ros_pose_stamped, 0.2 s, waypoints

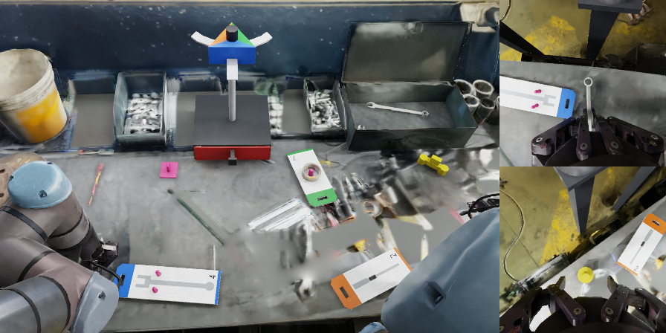R 311 -478 61, 0 1 -100, 54 84 0, 87. L 345 282 32, 0 0 -100, -13 99 0, 11. Camera 5 3 847, 59 -4 -81, -3 -100 3
right_pose: {position: {x: 0.3111, y: -0.4785, z: 0.0609}, orientation: {x: -0.283, y: -0.959, z: -0.002, w: 0.003}}
right_gripper: {position: 0.0872}
left_pose: {position: {x: 0.3454, y: 0.2820, z: 0.0319}, orientation: {x: 0.063, y: -0.998, z: -0.002, w: 0.002}}
left_gripper: {position: 0.0109}

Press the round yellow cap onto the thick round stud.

right_pose: {position: {x: 0.3109, y: -0.4792, z: 0.0610}, orientation: {x: -0.282, y: -0.959, z: -0.006, w: 0.001}}
right_gripper: {position: 0.0876}
left_pose: {position: {x: 0.3453, y: 0.2822, z: 0.0346}, orientation: {x: 0.057, y: -0.998, z: -0.002, w: 0.001}}
left_gripper: {position: 0.0002}
